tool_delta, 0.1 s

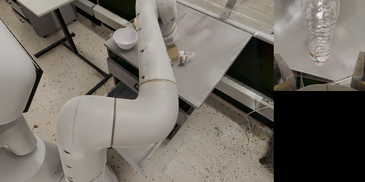R 166 491 517, 39 90 19, -15 -14 98, 137. Camera 577, 0 85 52, 100 0 0

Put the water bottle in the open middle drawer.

R502499515501501500477
